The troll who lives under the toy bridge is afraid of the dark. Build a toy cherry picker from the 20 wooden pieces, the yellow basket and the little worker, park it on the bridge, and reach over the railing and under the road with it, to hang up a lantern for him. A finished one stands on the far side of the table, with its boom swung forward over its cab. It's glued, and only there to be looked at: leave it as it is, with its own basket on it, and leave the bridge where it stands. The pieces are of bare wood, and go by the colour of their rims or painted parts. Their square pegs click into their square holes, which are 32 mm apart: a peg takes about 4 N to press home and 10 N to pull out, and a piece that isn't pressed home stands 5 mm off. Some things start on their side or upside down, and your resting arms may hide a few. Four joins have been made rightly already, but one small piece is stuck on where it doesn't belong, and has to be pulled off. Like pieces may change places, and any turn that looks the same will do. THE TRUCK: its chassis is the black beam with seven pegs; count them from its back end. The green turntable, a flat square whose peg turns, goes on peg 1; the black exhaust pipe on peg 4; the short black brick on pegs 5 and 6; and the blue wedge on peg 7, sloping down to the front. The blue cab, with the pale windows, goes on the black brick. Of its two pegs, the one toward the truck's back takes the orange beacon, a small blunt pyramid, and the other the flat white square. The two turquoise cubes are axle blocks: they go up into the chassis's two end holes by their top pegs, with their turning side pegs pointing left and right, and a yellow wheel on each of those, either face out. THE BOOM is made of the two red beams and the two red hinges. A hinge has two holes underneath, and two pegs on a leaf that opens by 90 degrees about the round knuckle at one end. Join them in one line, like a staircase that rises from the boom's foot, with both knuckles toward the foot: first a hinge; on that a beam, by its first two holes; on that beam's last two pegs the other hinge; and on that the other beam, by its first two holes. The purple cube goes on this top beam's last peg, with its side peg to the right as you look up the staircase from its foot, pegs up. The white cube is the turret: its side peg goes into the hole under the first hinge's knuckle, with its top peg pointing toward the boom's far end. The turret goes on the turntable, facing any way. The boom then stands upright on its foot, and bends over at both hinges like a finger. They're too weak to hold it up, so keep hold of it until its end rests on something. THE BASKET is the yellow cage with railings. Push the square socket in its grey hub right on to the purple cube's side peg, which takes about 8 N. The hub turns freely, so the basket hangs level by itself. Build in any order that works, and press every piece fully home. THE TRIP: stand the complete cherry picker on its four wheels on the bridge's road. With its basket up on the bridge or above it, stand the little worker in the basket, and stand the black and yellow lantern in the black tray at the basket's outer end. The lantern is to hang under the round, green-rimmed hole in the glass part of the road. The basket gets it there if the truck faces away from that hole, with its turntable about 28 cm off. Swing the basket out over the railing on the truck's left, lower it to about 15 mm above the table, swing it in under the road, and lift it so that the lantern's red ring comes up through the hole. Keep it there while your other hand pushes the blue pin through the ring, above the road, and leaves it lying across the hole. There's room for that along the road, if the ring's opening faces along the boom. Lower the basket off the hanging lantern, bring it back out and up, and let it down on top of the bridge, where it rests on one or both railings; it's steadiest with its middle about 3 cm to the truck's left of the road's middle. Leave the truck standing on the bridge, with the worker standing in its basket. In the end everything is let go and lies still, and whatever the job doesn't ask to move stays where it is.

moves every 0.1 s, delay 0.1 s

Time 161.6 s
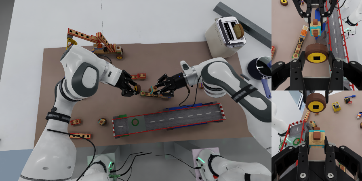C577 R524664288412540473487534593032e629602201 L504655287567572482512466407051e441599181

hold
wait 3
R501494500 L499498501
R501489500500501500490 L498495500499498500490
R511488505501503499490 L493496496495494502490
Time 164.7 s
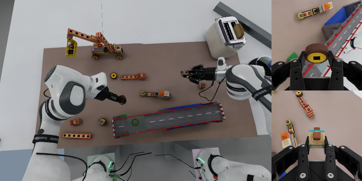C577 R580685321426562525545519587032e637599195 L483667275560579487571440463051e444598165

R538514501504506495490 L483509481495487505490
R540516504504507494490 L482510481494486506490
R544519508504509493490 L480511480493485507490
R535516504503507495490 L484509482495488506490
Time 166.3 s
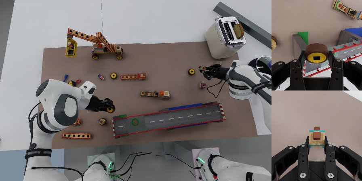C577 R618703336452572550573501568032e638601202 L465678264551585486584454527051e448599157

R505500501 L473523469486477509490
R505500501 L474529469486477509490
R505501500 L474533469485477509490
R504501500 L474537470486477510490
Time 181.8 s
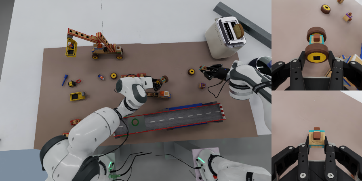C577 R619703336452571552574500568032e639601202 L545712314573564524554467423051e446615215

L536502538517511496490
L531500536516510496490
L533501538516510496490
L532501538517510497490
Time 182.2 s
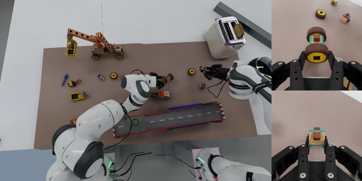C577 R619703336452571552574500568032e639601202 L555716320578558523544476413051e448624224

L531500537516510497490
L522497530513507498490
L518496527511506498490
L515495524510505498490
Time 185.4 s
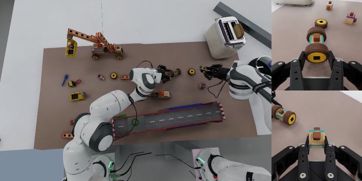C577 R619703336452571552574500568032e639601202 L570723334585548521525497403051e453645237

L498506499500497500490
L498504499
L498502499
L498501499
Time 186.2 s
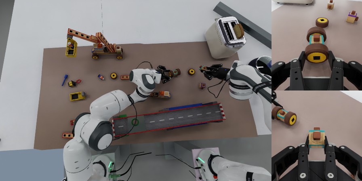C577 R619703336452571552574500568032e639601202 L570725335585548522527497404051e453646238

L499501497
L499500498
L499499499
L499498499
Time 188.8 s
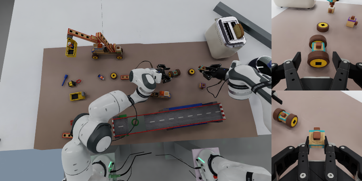C577 R617704336451571551573501568032e638602203 L570718335585547525529498404068e452643236

R485543518 L487477495491495500500
R490538517 L479487495487492500510
R494530515 L473493495483488499510
R498519512502502499490 L467496495480485499509
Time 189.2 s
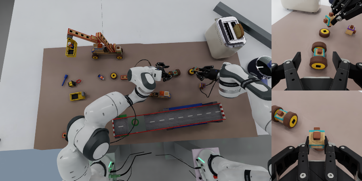C577 R611714338452571551574502567032e636605210 L566710335583548527536491407073e451635232

R500511510502502499490 L464495495479483499500
R500506508502502498490 L462493496479482499500
R500504506502501498490 L462492495479481499500
R500505505 L463492495478481499500
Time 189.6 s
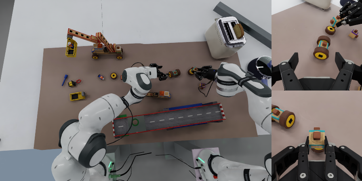C577 R611717340452571551574502567032e636606213 L555709335579553531550473418077e448629228

R500506505 L464492495478481499500
R501506504 L465491495478481499500
R501505504 L467491494478481499500
R501503503 L469491493478482499500
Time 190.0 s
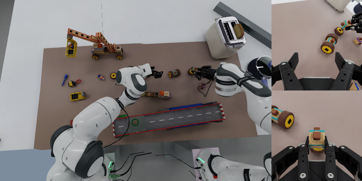C577 R611718340453571552575500567032e635606214 L542707336573559535565456438077e447622222

R502501502 L470492493479483500500
R502499501 L470493492479484500500
R501498500 L470495492479484500500
R501498500 L470497492478484500500
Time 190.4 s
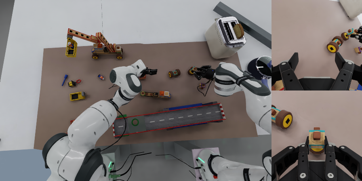C577 R611719341454571552575500566032e635607215 L531705335567564537574444463077e447617216

L471499493478484500500
L471501493478484500500
L472501493478484501500
L472504493478483501500
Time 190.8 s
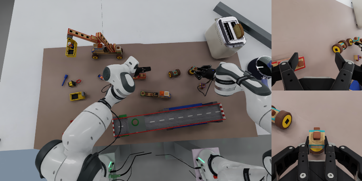C577 R611718342454571553575500566032e635607215 L520705335562570535577437490077e446613212

L472505493478483501500
L472508493478483501500
L471510493478484501500
L471511493478484501500
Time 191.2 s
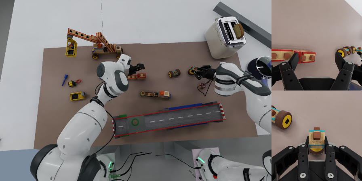C577 R611718342454571553575500566032e635607215 L509706335557576531575437518077e445612210

L470512494478483501500
L471512495478483501500
L471512495478483502500
L472511497478483502500
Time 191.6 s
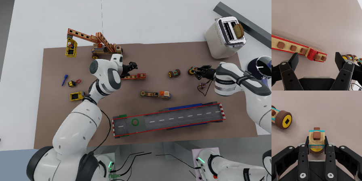C577 R611718342454571553575500566032e635607215 L497710333554581524568442545077e444612210

L472511498478483502500
L472511500478483502500
L471513501478483502500
L470515503478483502500
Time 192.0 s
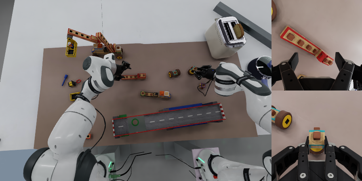C577 R611718342454571553575500566032e635607215 L487712331551584517556452568077e442612211

L469518505478483502500
L468520507477483502500
L467522508477484502500
L468522509477484502500
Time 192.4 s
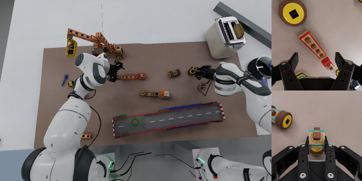C577 R611718342453571553575500566032e635607215 L478713330551586511542465584077e441613212

L470521509479486503500
L476519509482489504500
L480518508485491504500
L484517507487493504500
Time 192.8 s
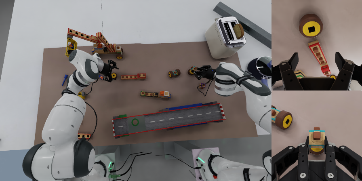C577 R611718342453571553575500566032e635607215 L468716330552585502525482595077e438616217

L486516506488494504500
L487515505489495504500
L488515505490496505500
L491514505491498505500
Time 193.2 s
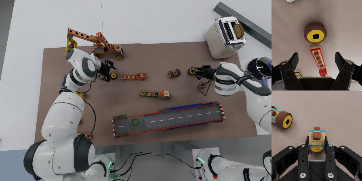C577 R611718342453571553575500566032e635607215 L465718331553585500519489598077e437618219

L491515505491498505500
L491515505491498505500
L490516505492498505500
L492515505493499505500
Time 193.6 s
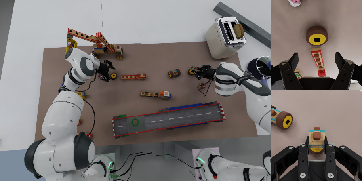C577 R611718342453571553575500566032e635607215 L463719331553585498514494599077e436619220

L494513504494500505500
L496512504494501505500
L497511504495501505500
L497511504495501505500
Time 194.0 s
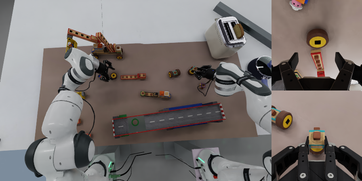C577 R611718341453571553575500566032e635607215 L462720331553584497513495599077e436620221

L496511504495501505500
L497509506496501505500
L499505507498501503500
L500500507
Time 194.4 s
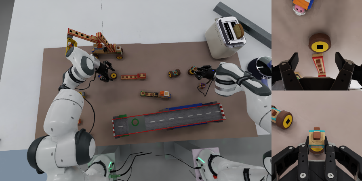C577 R611718341453571553575500566032e635607215 L461723330551586493513500599077e436622223

L501497505
L501496502
L501496499
L500498498
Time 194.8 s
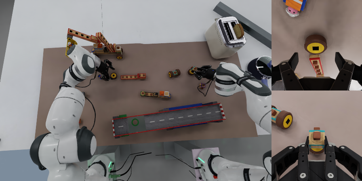C577 R611718341453571553575500566032e635607215 L461723332550586492514501599077e436624225

L500499497
L499499497
L499499497
L499499497
L500499497
L500499497
L500499497
L500499497
L500499497
L500498497
L501498498
L501498499
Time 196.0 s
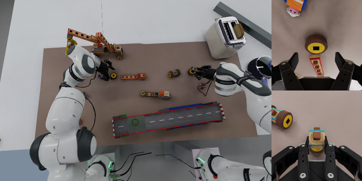C577 R611718341453571553575500567032e635607215 L461723332550586492514501599077e436623224

hold
hold
hold
hold
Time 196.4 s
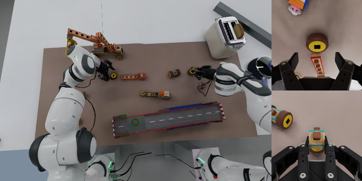C577 R611718341453571552575500567032e635607215 L461722331550586492514501599077e436623224

hold
R500501500500501500490
R500502500
R500503500
R500504500
R500504501
R500503501
R500502502
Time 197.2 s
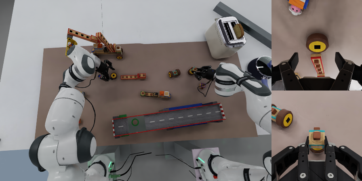C577 R611719341453572552575500567032e635607215 L461722331550586492514501599077e436623224

R500502502
R500502502
R500502503
R500501503
R500501503
R500501503
R500501503
R500502502
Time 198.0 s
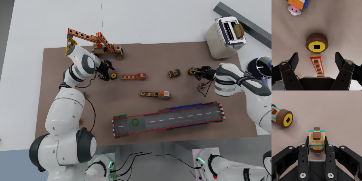C577 R611719341453571552575500566032e635607215 L461722332550587493514500599077e436623224

R500502502
R500502502
R499502502
R499502502
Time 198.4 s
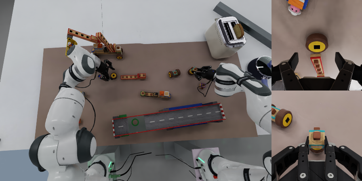C577 R612719341454571553575500566032e635607215 L461722332550587493514500599077e436623224

R499501502
R499500502
R500499502
R500499503
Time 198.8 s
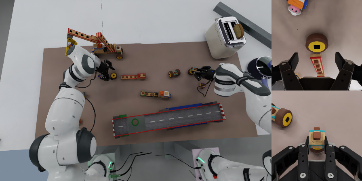C577 R611720341454571553575500566032e635607215 L461722332550587493514500599077e436623224

R500499502
R500499502
hold
hold
R500501500
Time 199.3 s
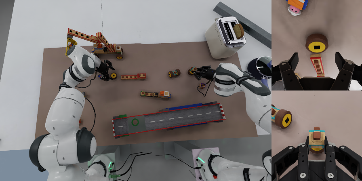C577 R611719341454571553575500566032e635607215 L461722332550587493514500599077e436623224

R500502500
R500502500
R500502500
hold
R500501501
hold
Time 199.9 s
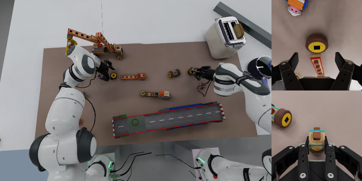C577 R611720341454571553575500566032e635607216 L461722332550587493514500599077e436623224

R500501500
hold
hold
R500501500
R500501500
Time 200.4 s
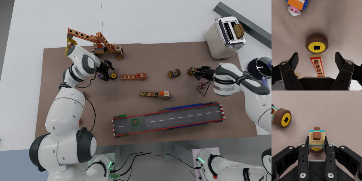C577 R611720341454571553575500566032e635608216 L461722332550587493514500599077e436623224

R500502499
R500502499
R500502499
R500503499
R500502499
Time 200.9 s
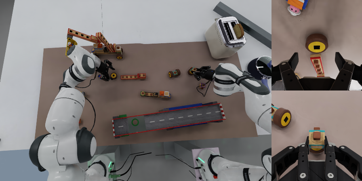C577 R611721341454571553575500566032e635608216 L461722332550586493514500599077e436623224

R500502499
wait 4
R501502500
R501504499
R501506499
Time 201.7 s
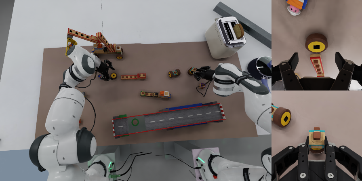C577 R611721341454571553575500566032e635608216 L461722332550586493514500599077e436623224

R501508498
R502510498
R502513497498500499490
R502515496
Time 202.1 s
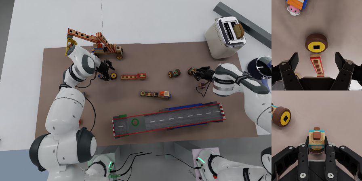C577 R611722341454571554575500566032e635608217 L461722332550586493514500599077e436623224

R502516496
R503517495497500499490
R503518495497500499490
R503517495497500499490
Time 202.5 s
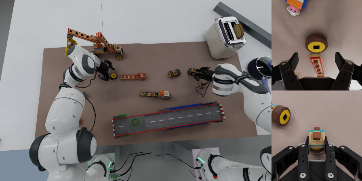C577 R611723341454571553575500566032e635608217 L461722332550586493514500599077e436623224

R503518494497500498490
R503518494497500498490
R503518494497500498490
R503518494497500499490
R503518494497500499490
R503513496
R502509497498500500490
R501505499499500500490
R501501500
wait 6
R500495500 L499494499
R500490500 L499489499
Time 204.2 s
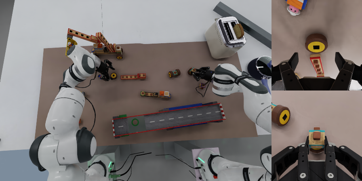C577 R611723341454571553576500565032e635608217 L461722332550586493514500599077e436623224

R491476497500498500490 L500475499
R483463494501497501490 L499463498
R467451488501494501490 L499451496
R454443481501491501490 L497444494
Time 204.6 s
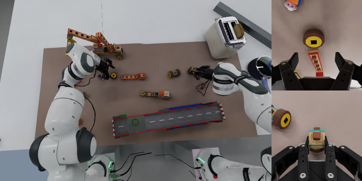C577 R609720342454572552575500566032e635608216 L462717334550586493515499599077e436623224

R447451475500490501490 L496446492
R447462472500490501490 L494452490499498503500
R452475469499490501490 L494460490499499504500
R455487469499490500490 L493470490498499508500
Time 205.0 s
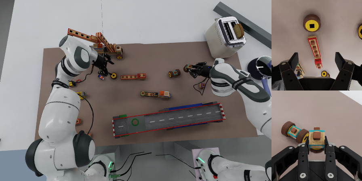C577 R595706340449570549569499573032e633605210 L463702334552585494515498599077e436620221

R455492469498490500490 L492476490498499511500
R454495470499490500490 L492480490499499513500
R467495474499492500490 L494486490499499511500
R467495475499492500490 L494489490499499514500
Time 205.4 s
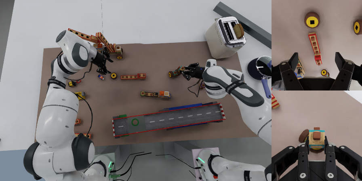C577 R581705336444570544562499578032e631604208 L462696334548588495515498599077e437618219

R465495475499492499490 L492491490499498517500
R458495474499491499490 L492492491500498520500
R466495478499493500490 L493492492501498516500
R465495479499492500490 L493491493502498517500
